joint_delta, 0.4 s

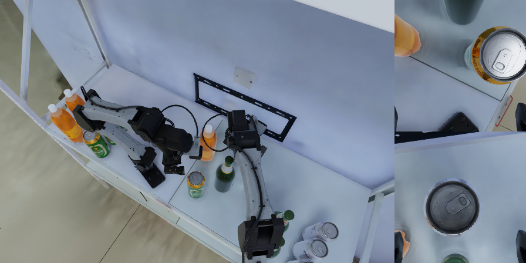R joints 56 121 123 -70 21 39, 320 59 196, 49 9 -87, 22 -97 2, 95. L joints -62 53 64 -79 -6 -18, 101 161 204, 27 -26 -93, -67 -74 1, 96. Camera -83 -144 1029, 31 38 -87, 78 -63 0

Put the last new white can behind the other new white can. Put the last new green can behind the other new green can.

R504502510499506507501 L430567527541502479501
